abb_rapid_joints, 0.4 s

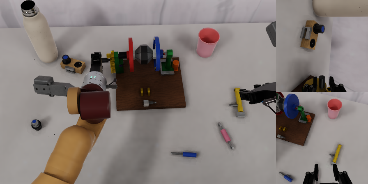R joints 59 62 -55 -106 105 56 -35, 511 -243 179, 55 20 -81, 29 -96 -3, 31. L joints -40 8 29 -65 -112 -25 40, 693 123 78, 84 -1 -55, 55 -1 84, 27. Camera 172 42 774, 51 -3 -86, -6 -100 0
T_ROB_R: MoveAbsJ [59.5,61.8,-55.1,-105.6,104.6,56.3,-35.0], vmax, fine, tool0;
T_ROB_R: g_MoveTo 31.4;
T_ROB_L: MoveAbsJ [-40.2,8.2,29.5,-65.4,-111.8,-24.9,39.6], vmax, fine, tool0;
T_ROB_L: g_MoveTo 26.9;

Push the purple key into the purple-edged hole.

T_ROB_R: MoveAbsJ [63.9,54.2,-62.8,-92.9,109.2,55.7,-40.6], vmax, fine, tool0;
T_ROB_R: g_MoveTo 32.1;
T_ROB_L: MoveAbsJ [-38.8,12.9,30.7,-71.6,-110.9,-21.4,43.6], vmax, fine, tool0;
T_ROB_L: g_MoveTo 27.7;
